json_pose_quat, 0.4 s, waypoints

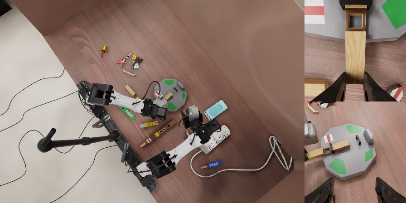R 414 -137 159, 18 76 -63, 97 -25 -3, 50. L 284 -11 47, 24 3 -97, 11 -99 0, 21. Camera 181 -132 1406, 8 12 -99, 81 -58 0
{"right": {"position": [0.414, -0.137, 0.159], "rotation": [0.275, -0.719, -0.546, -0.331], "gripper": 0.050}, "left": {"position": [0.284, -0.011, 0.047], "rotation": [0.008, -0.991, -0.055, -0.122], "gripper": 0.021}}

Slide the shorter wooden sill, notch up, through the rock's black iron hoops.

{"right": {"rotation": [0.275, -0.720, -0.545, -0.330]}, "left": {"position": [0.306, -0.007, 0.047], "rotation": [0.018, -0.989, -0.051, -0.138], "gripper": 0.011}}
